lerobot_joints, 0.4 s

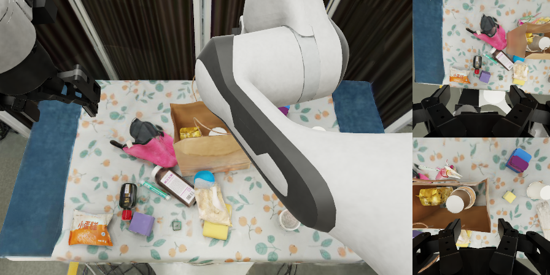R joints 10 -3 6 -117 0 114 -36, 516 -98 314, 0 0 -100, 13 -99 0, 54. L joints 0 -27 -3 -120 -2 93 -56, 404 221 464, 0 -1 -100, 14 -99 0, 85. Camera 200 -25 860, 40 4 -92, 6 -100 -2
{"right_j1.pos": 10.4, "right_j2.pos": -2.7, "right_j3.pos": 6.0, "right_j4.pos": -117.2, "right_j5.pos": 0.3, "right_j6.pos": 114.4, "right_j7.pos": -36.4, "right_grip.pos": 63, "left_j1.pos": -0.1, "left_j2.pos": -26.9, "left_j3.pos": -3.2, "left_j4.pos": -119.6, "left_j5.pos": -1.7, "left_j6.pos": 92.5, "left_j7.pos": -55.7, "left_grip.pos": 100}

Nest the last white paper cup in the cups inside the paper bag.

{"right_j1.pos": 8.1, "right_j2.pos": -2.5, "right_j3.pos": 3.7, "right_j4.pos": -118.6, "right_j5.pos": 0.1, "right_j6.pos": 116.0, "right_j7.pos": -40.5, "right_grip.pos": 64, "left_j1.pos": -0.1, "left_j2.pos": -26.9, "left_j3.pos": -3.2, "left_j4.pos": -119.6, "left_j5.pos": -1.7, "left_j6.pos": 92.5, "left_j7.pos": -55.7, "left_grip.pos": 100}
